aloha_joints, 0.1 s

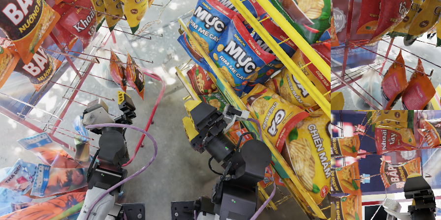R joints -17 37 41 -11 -55 85, 249 -84 889, 79 61 -7, -7 -3 -100, 94. L joints -16 53 24 22 -30 -22, 330 140 792, 96 24 -11, 27 -91 31, 86. Camera 68 -12 1427, 34 -3 -94, -4 -100 2
[-0.279, 0.931, 0.415, 0.389, -0.526, -0.384, 0.91, -0.294, 0.651, 0.711, -0.185, -0.955, 1.483, 1.00]

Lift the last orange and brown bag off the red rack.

[-0.055, 0.920, 0.441, 0.387, -0.218, -0.243, 0.94, -0.294, 0.651, 0.711, -0.185, -0.955, 1.483, 1.00]
